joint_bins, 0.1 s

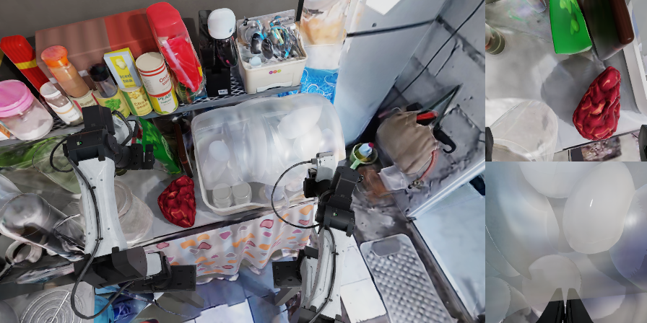R joints -20 39 36 -29 -26 -14, 264 -250 209, 86 14 -48, 15 -99 -3, 5. L joints 13 78 97 -85 7 12, 272 270 296, 43 -2 -90, -1 -100 2, 98. Camera -164 -29 980, 52 -1 -85, -3 -100 -1

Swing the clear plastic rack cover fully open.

136 145 151 115 136 130 10 128 128 128 128 128 128 255
